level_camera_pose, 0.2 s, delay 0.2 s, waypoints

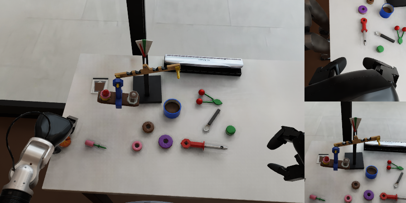R 267 583 195, -55 82 17, 16 -9 98, 33, tips -14 58 126, -14 98 124, -48 37 56. L -258 697 282, 0 100 0, 44 0 90, 44, tips 25 59 123, 28 112 129, 51 42 48. Camera 709, -1 86 50, 100 1 0
R567646299445582517516491598033t500500500i500500500m500500500 L435674321500600500544500590044t500500500i500500500m500500500

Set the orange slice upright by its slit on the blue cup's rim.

R567646299445582517516491598031t500499500i500499500 L435674321500600500544500590000t498506499i498493499
